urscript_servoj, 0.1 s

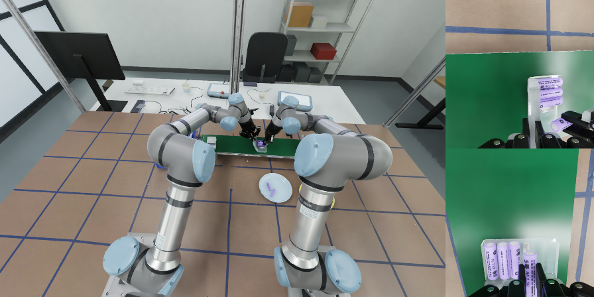R joints 88 -62 88 -117 -77 90, 658 -196 122, 1 24 -97, -100 3 0, 14. L joints -110 -134 -65 -61 66 -21, 671 -128 134, -1 -43 -90, -2 -90 43, 9. Camera -115 29 936, 66 3 -75, 6 -100 2
servoj([1.5423, -1.0860, 1.5437, -2.0406, -1.3450, 1.5690]) # right
rq_move(215) # right
servoj([-1.9172, -2.3304, -1.1404, -1.0733, 1.1513, -0.3614]) # left
rq_move(228) # left

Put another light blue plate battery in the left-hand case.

servoj([1.5426, -1.0793, 1.5370, -2.0399, -1.3353, 1.5657]) # right
rq_move(255) # right
rq_move(255) # left
